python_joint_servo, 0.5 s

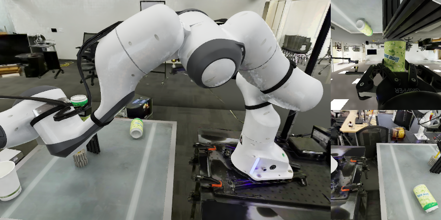R joints 38 52 -27 -76 -47 94 123, 688 -14 237, 1 -95 -31, 100 0 2, 67. Camera 287 593 573, 9 -88 -47, -99 -11 1
arm.servo_j([0.661, 0.916, -0.465, -1.335, -0.817, 1.645, 2.142])
arm.gripper.move(0.067)

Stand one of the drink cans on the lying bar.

arm.servo_j([0.659, 0.934, -0.463, -1.333, -0.816, 1.647, 2.142])
arm.gripper.move(0.026)
